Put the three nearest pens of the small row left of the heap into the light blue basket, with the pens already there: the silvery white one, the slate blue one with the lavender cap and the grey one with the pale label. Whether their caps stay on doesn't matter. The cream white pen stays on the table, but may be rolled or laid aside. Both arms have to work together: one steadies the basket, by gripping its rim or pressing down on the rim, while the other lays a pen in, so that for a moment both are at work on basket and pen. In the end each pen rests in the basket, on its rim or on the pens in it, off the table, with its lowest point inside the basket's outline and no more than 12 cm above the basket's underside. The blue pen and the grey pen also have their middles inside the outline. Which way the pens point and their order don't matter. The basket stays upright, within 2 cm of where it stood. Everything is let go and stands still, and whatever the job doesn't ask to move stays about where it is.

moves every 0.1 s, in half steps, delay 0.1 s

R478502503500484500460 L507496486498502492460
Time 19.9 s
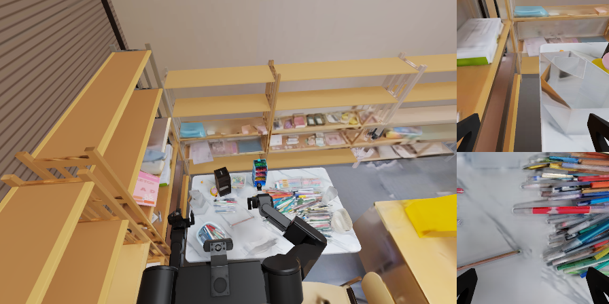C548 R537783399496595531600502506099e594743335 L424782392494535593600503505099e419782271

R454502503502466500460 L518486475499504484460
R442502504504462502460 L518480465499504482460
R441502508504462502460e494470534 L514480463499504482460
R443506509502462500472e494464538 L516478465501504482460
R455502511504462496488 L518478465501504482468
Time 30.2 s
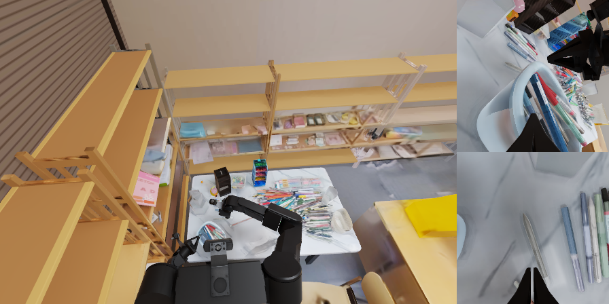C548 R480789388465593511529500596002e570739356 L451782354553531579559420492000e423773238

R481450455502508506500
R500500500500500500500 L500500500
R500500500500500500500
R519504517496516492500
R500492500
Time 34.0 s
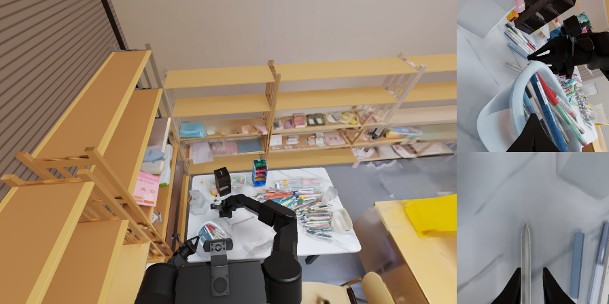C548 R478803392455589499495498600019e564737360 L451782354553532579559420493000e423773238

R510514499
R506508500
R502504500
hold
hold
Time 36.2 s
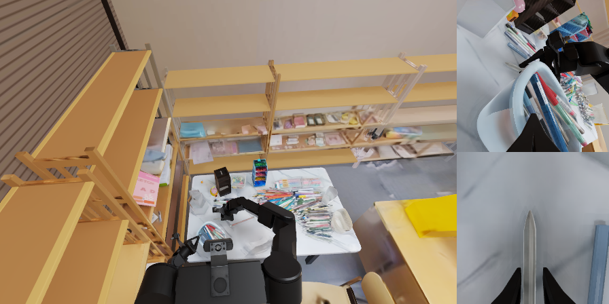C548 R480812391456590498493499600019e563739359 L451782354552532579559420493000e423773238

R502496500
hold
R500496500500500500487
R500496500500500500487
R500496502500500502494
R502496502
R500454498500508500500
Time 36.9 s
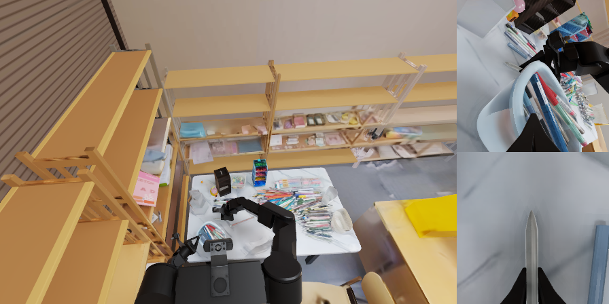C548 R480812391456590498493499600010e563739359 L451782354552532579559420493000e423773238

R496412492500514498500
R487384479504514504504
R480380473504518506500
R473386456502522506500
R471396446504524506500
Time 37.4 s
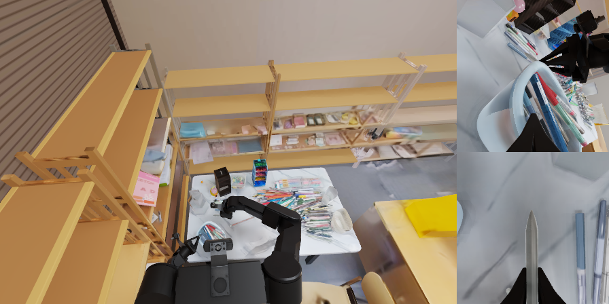C548 R480794388462592504513501599010e569738357 L451782354552532579559420493000e423773238

R470416430502524506500
R470428426500526504500
R468438428502526504500
R458440427504524506500e467506510
R455458421502520508500e459500518
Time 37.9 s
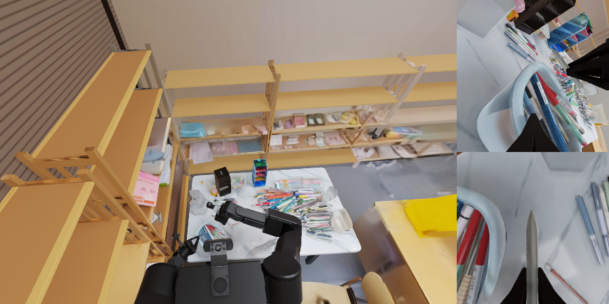C548 R477779375467593515545501589010e569743354 L451782354552532579559420493000e423773238

R466476430504514500500
R471484444502512502500
R471492450500508504500e463492518
R481502455498506502500e469482522
R486496469502500498500
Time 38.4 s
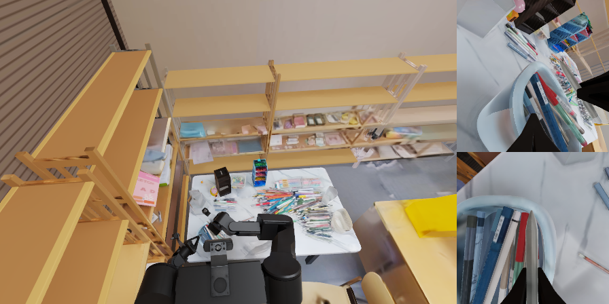C548 R472777362471594520561502579010e560744357 L451782354552532579559420493000e423773238

R483488479504502502500
R485492479502502502500e475476523
R487494479500502502500e474466528
R489488485504500500500
R485486485504500502500
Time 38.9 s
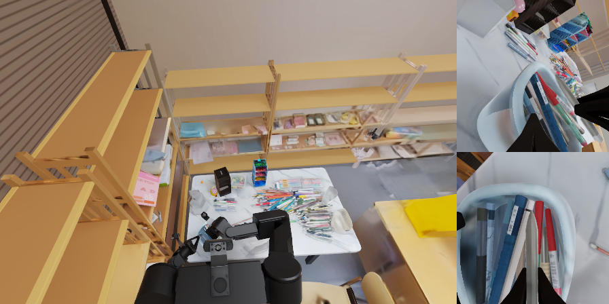C548 R470778358474594522566501575010e555740361 L451782354552532579559420493000e423773238

R487494479e475476519
R491494487e483474519
R494486498
R492486502
R492488498
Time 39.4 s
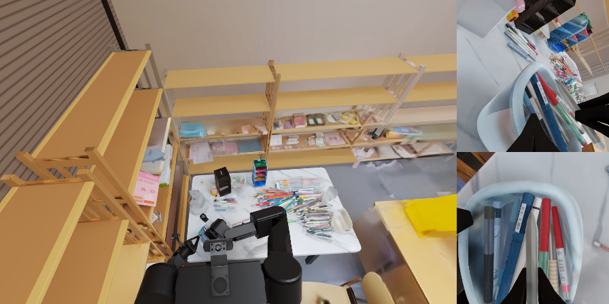C548 R470778356474594522566501575010e552737363 L451782354552532579559420493000e423773238

R492488500
R492488498
R494490500
R496492502
hold
hold
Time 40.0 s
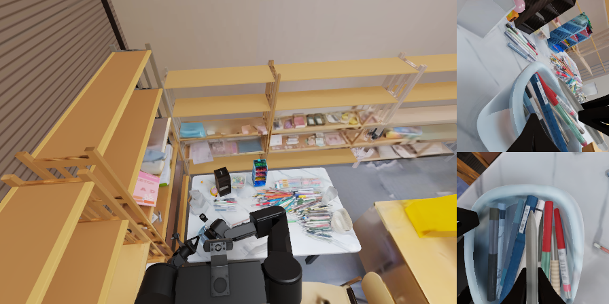C548 R469777356473594522566501576010e551736364 L451782354552532579559420493000e423773238

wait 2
R496506502
R496510504
R496516504e489484509
R498520506e489478513
R499520510
R499522512
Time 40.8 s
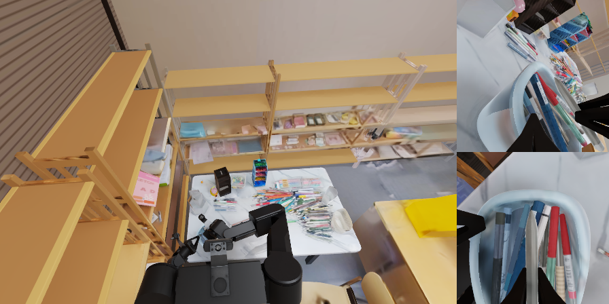C548 R467777356470593523564502577010e550734365 L451782354552532579559420493000e423773238

R504530506498504496500
R506532504e496494504
R506534498496502496500e496492504
R508526504500500492500
R505520512
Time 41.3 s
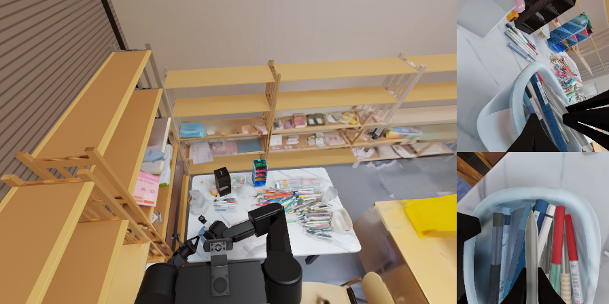C548 R466781355471593522564502577010e549733366 L451782354552532579559420493000e423773238

R506524508
R508522506
R508518506
R508516504
R508516504
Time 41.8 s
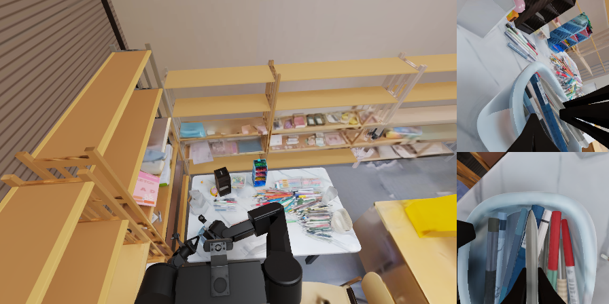C548 R466782357471593523564501577010e549733366 L451782354552532579559420493000e423773238

R508516504
R508516504
R506514502
R506512500
R504508498
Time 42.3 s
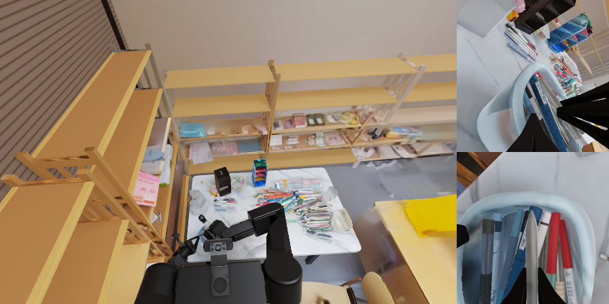C548 R466783357472593524565500576010e549733366 L451782354552532579559420493000e423773238

R502504498
R502504498
R502504498
R500500500
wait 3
R502500502500500500514
R502500502500500500507
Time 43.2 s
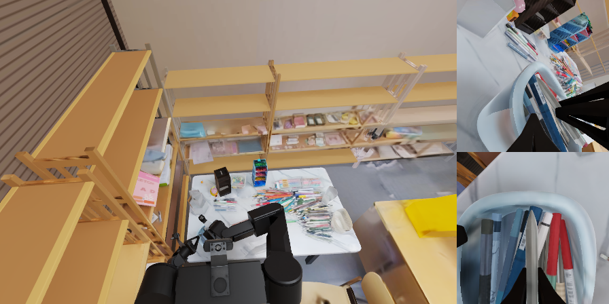C548 R467784357472593523565500576011e549733366 L451782354552532579559420493000e423773238

hold
R498494502
R513462525502492502504
R529430548502484502500
R547442577506484504500
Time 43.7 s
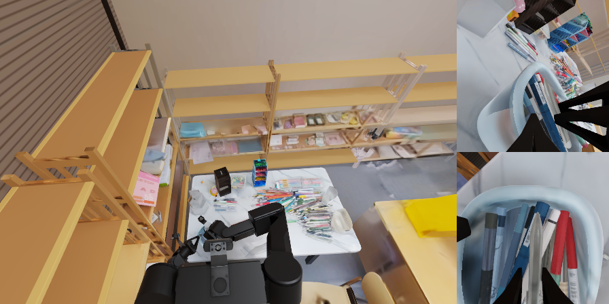C548 R468783358473594519560501580019e551732366 L451782354552532579559420493000e423773238

R543470581508482508500
R546506565502484504500
R543516577502488502500
R537514586502488502500
R534508596506488502500
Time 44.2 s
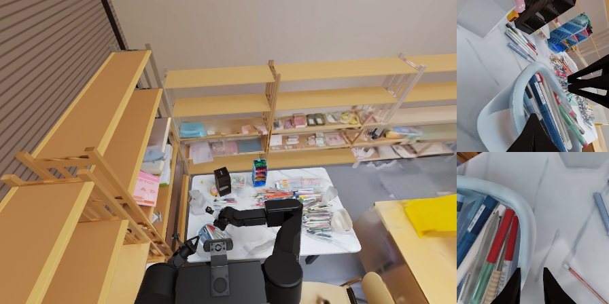C548 R477781371465593513541503591020e569722365 L451782354552532579559420493000e423773238

R530506600506490502500
R526510598504490500500
R522510600506488500500
R518514595506488500500
R514520593504486502500
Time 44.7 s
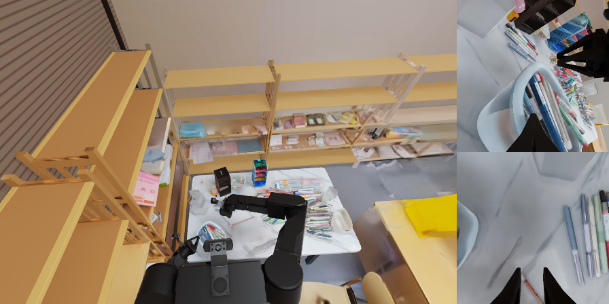C548 R482786390460591508524502597020e572717366 L451782354552532579559420493000e423773238

R509526583504484500500
R510544569504486498500
R509550551504488500500
R506552534502492498500
R505544522502492498500
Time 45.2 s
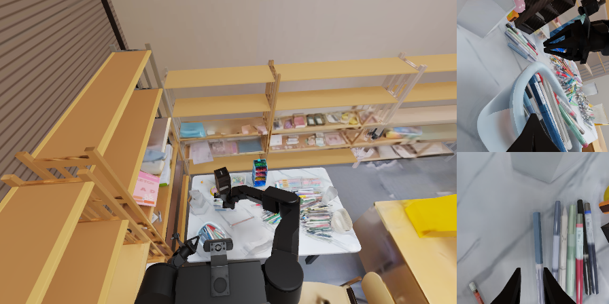C548 R484795404457590504509500600020e564715369 L451782354552532579559420493000e423773238

R500528508
R500522504
R494520502
R494524498
R494524494
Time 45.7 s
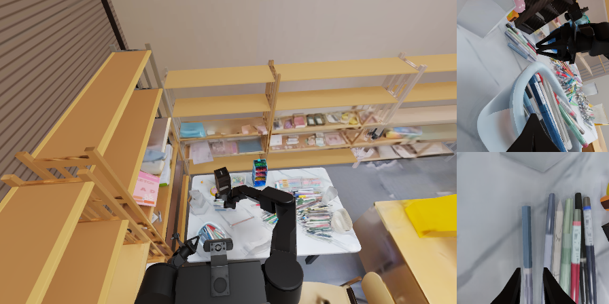C548 R485801406457590504507499600020e560718369 L451782354552532579559420493000e423773238

R494518496
R494516500
R492514498
R494516498
R494512496
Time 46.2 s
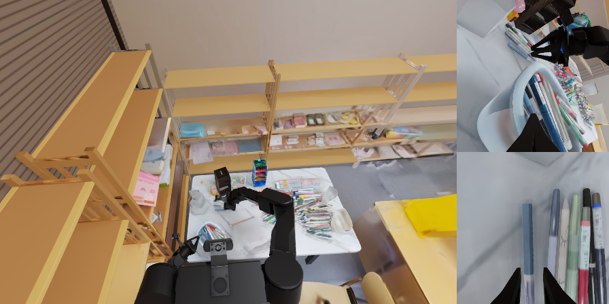C548 R485806406457590503506499600020e558720369 L451782354552532579559420493000e423773238

R494506498
R492500498
R492500498
R492500498
R492500498
R494500498
R496500500
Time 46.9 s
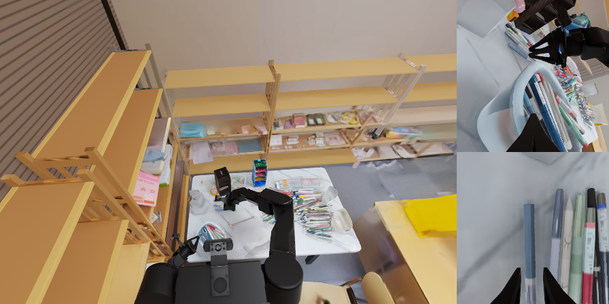C548 R484807406457590503506499600020e557720369 L451782354552532579559420493000e423773238

hold
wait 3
R500504500
R500508500
R500512500
R500514500498498500500
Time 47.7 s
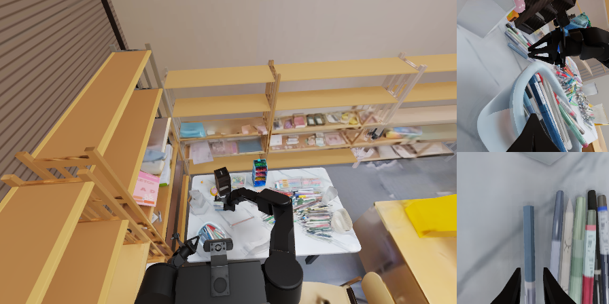C548 R484807406457590503506499600020e557721369 L451782354552532579559420493000e423773238

R502514500
R502514504
R504512502
R502514500
R500514500
